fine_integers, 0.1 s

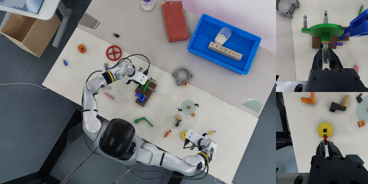R 161 -338 40, 5 36 -93, 99 -16 -1, 7. L 327 40 80, -5 -48 -88, -99 13 -2, 12. Camera 49 -72 1468, 16 7 -98, 40 -91 0
16117,-33772,4044,-21881,-18544,-3921,734,32704,4021,8033,18053,-20587,4776,1204

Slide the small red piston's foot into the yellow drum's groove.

16150,-33575,4032,-21803,-18560,-3964,0,32719,4019,8010,18064,-20587,4781,0
